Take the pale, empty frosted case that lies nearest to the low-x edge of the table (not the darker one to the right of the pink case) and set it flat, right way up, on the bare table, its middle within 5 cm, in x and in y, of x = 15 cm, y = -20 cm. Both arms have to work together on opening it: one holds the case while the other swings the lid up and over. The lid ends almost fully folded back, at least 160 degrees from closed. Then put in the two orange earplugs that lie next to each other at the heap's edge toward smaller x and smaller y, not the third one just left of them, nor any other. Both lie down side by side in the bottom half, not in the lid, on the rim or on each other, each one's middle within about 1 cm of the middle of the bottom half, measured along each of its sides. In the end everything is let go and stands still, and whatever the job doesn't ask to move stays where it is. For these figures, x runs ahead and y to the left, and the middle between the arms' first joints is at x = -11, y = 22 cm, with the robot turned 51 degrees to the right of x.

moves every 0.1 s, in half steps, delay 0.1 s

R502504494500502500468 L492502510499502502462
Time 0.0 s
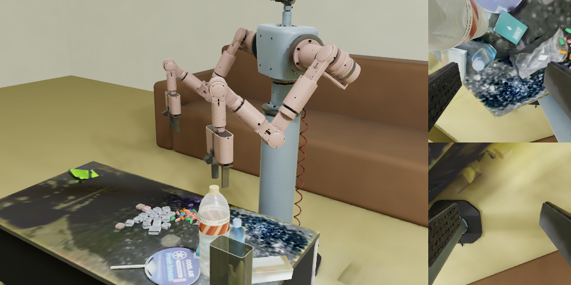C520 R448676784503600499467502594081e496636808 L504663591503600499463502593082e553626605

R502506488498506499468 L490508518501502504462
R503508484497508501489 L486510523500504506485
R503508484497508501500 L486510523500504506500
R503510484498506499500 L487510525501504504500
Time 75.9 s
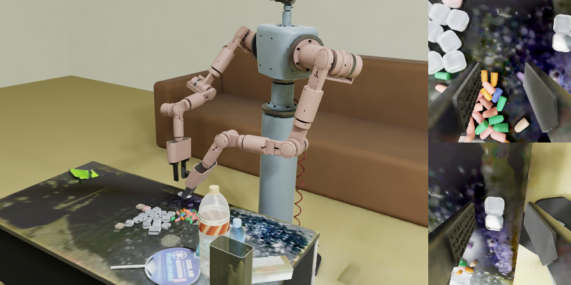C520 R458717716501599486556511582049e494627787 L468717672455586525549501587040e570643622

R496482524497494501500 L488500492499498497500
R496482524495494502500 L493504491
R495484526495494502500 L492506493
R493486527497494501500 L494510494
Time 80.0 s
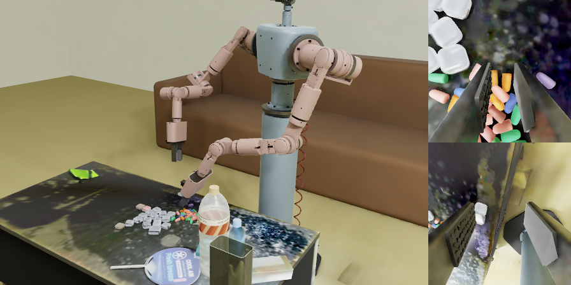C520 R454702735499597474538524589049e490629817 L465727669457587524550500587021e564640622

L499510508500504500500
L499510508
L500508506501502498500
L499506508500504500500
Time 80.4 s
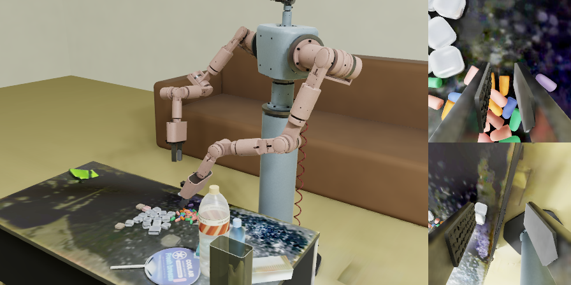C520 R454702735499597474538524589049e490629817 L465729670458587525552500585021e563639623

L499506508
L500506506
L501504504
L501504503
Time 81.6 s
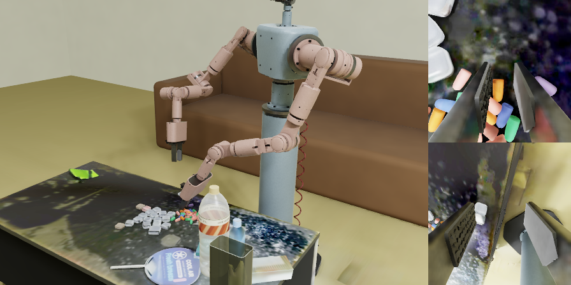C520 R454702735499597474538524589049e490629817 L465732672458587526553500585021e562638625

L501504503
hold
L500504500
L500506500
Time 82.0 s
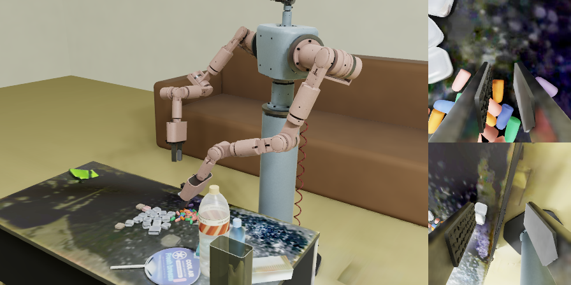C520 R454702735499597474538524589049e490629817 L464732672458587526553500584021e562638625

L500506500
L502504501
L502502501500502500487
L500500500500502500487
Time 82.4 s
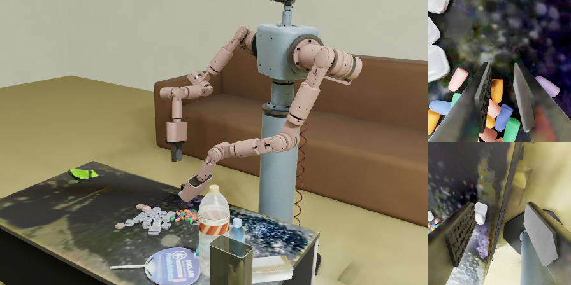C520 R454702735499597474538524589049e490629817 L465733672458587526554500584016e562638625

hold
hold
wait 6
L495474515
L490446530
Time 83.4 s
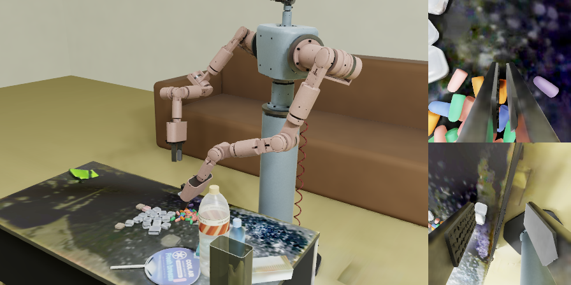C520 R454702735499597474538524589049e490629817 L465733672459587526554500584006e561638626

L494442549
L498452561500504500500
L501470551
L500484536501504503500
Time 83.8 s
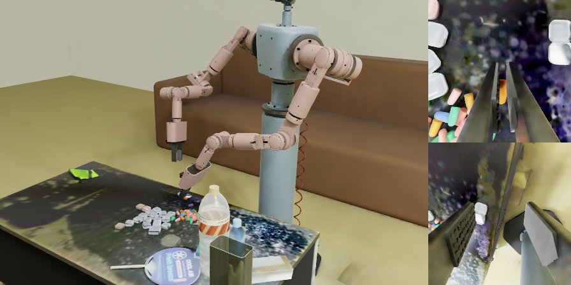C520 R454702735499597474538524589049e490629817 L463722682459587527555501583006e560638629

L500490530
L500492530502502501500
L500490532502504501500
L501492522
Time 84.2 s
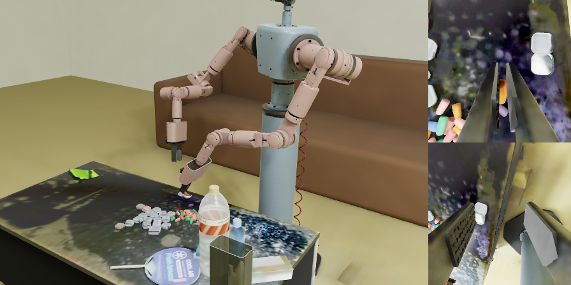C520 R454702735499597474538524589049e490629817 L463720688458586528557500582006e560637632

L501494522501502503500
L502494526
L502494530502504501500
L500494532
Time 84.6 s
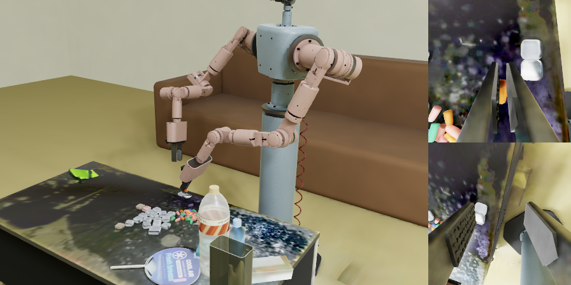C520 R454702735499597474538524589049e490629817 L464719693458586530558500581006e560637634

L500494530502504501500
L500494523
L501498522
L502502526499502502500
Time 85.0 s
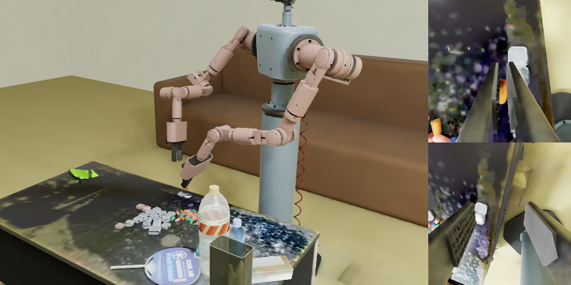C520 R454702735499597474538524589049e490629817 L464718698459585532560500580006e559637637

L501502528
L502502526501504503500
L500502523
L502502520
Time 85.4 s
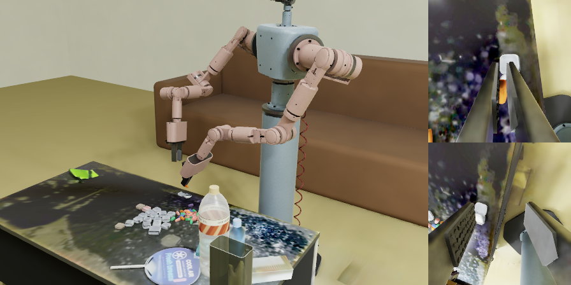C520 R454702735499597474538524589049e490629817 L464718703458585532562501579006e559636640

L501500515
L501506509
L501512504
L501514503
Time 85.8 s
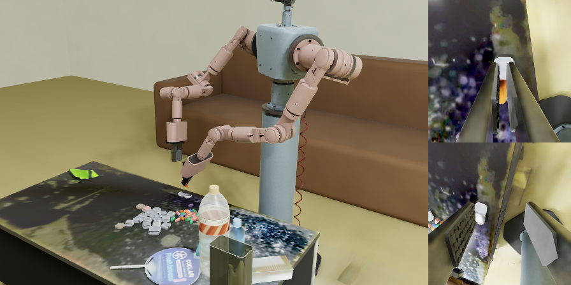C520 R454702735499597474538524589049e490629817 L464720705458585533562501578006e558635642

L499512502
L499510502
L501508503
L501508503
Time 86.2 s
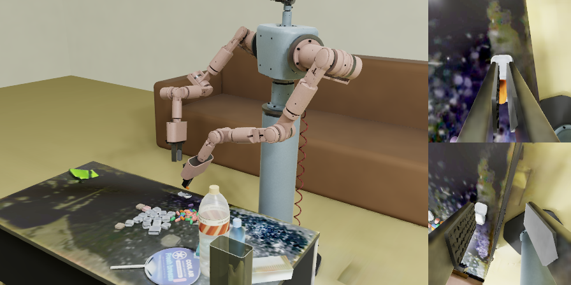C520 R454702735499597474538524589049e490629817 L465722706458585533562501578006e558635643

L499508502
L499506502
L499506502
L499506502
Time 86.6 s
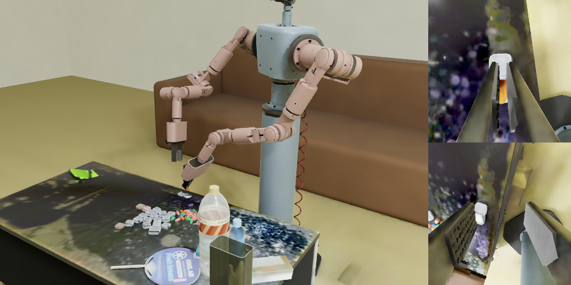C520 R454702735499597474538524589049e490629817 L465724706458585533563501578006e558635643

L500504500
L500504500
L502504501
L502504501
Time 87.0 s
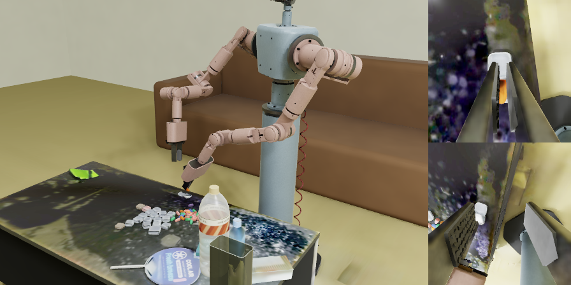C520 R454702735499597474538524589049e490629817 L465725706458585533563501578006e558635644

L499504502
L499506502
L499504502
L500504500
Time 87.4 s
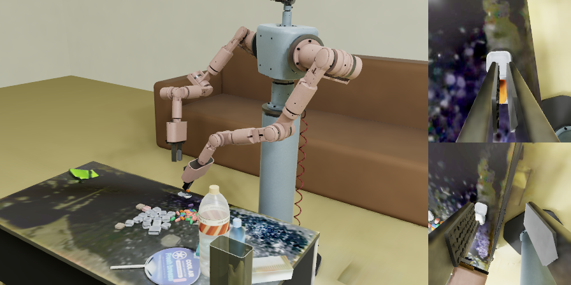C520 R454702735499597474538524589049e490629817 L465726707458585533563501578006e558635644

L500504500
L499504502
hold
hold
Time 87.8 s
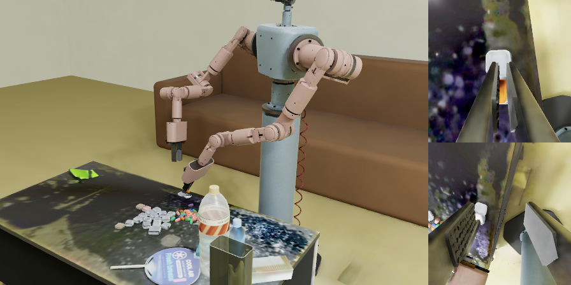C520 R454702735499597474538524589049e490629817 L465727707458585533563501578006e558634645

hold
hold
L500504500
L500506500
L502506501
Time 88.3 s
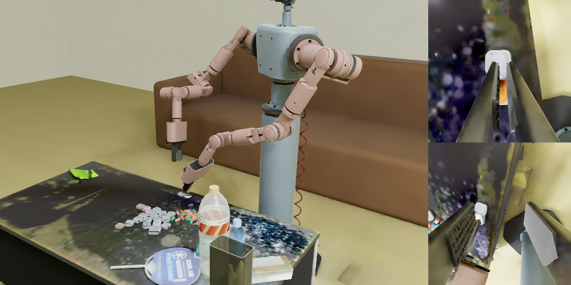C520 R454702735499597474538524589049e490629817 L465728707458585533563501578006e557634645

L500506500
L500506500
L499504502
L502504501
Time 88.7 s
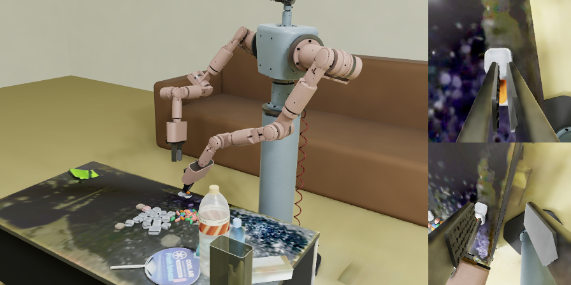C520 R454702735499597474538524589049e490629817 L465729707458585533562501578006e557634645

L502504501
L500506500
L500506500500498500500
L502504501
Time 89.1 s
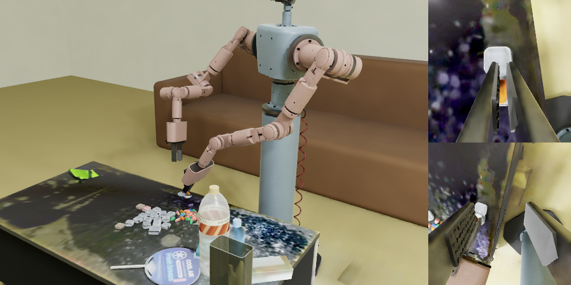C520 R454702735499597474538524589049e490629817 L465730707458585533562501578006e557634646

L502504501
L502506501
L500506500
hold
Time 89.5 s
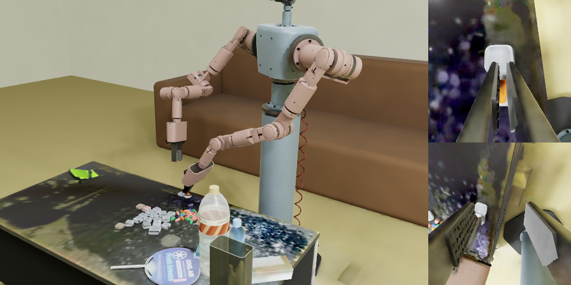C520 R454702735499597474538524589049e490629817 L466731706458585532561501579006e557634646

L499500502500498500509
L500500500500498500509
hold
hold
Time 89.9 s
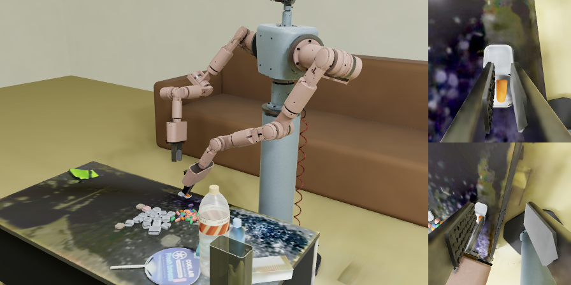C520 R454702735499597474538524589049e490629817 L465731707457585532561500580014e557634645

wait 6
L501470490
L502438477501496498500
L500454468499494497522
L500484468498494499522
